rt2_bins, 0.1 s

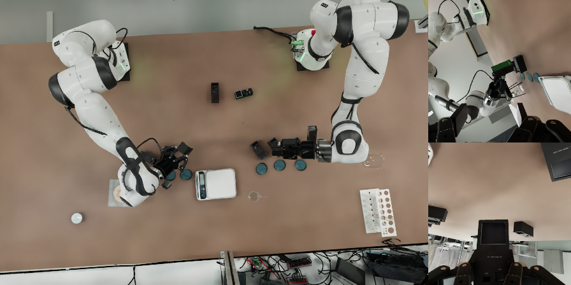R 458 -162 153, -60 65 -47, -68 -72 -13, 41. L 494 219 279, -11 -96 -28, 40 21 -89, 68. Camera 584 -39 1525, -11 1 -99, 7 100 0

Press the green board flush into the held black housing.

0 138 123 124 124 128 136 252 129 132 128 122 138 133 55
